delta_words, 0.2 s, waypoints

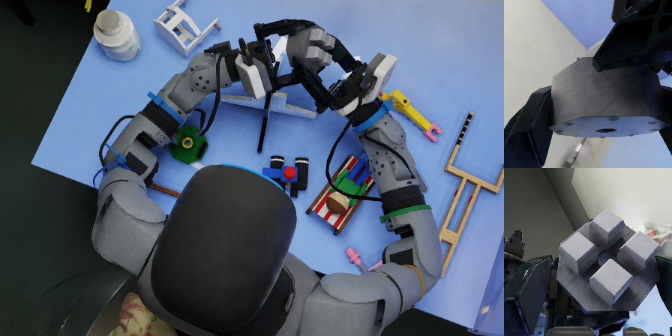R 87 776 350, -66 -31 69, 55 44 71, 73. L 89 778 355, 95 -27 13, 29 70 -66, 64. Camera 1008, 0 98 22, 100 0 0

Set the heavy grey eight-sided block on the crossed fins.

R right 1 up 1 away 1 tipaway 0 open 9 L down 1 tipaway 0 close 40
